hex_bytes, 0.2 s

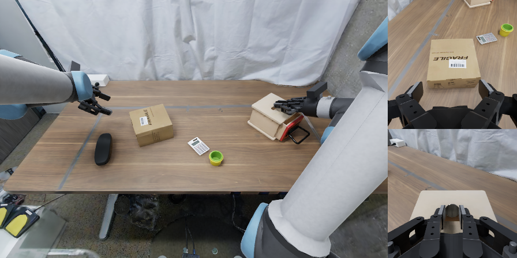R 362 489 610, -56 45 69, 78 0 63, 22. L -323 430 538, 66 71 26, 37 0 -93, 85. Camera 622, -1 72 69, 100 1 0

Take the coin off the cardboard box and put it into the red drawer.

7EF802809800800800FF5800800800800800800003
